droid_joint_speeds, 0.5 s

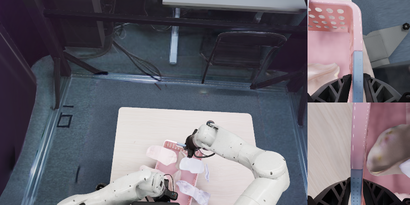R joints -4 -48 -35 -83 -124 -24 -27, 449 -149 121, 13 31 -94, -96 28 -4, 13. L joints 71 -65 -25 -113 35 52 -76, 172 -67 122, -18 -36 -91, -96 27 8, 14. Camera -8 16 1398, 48 0 -88, 4 -100 2

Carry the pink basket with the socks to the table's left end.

[-0.04, 0.08, 0.07, -0.12, 0.16, -0.15, 0.22, 1.00, -0.16, 0.17, 0.05, 0.00, -0.20, -0.25, -0.01, 1.00]
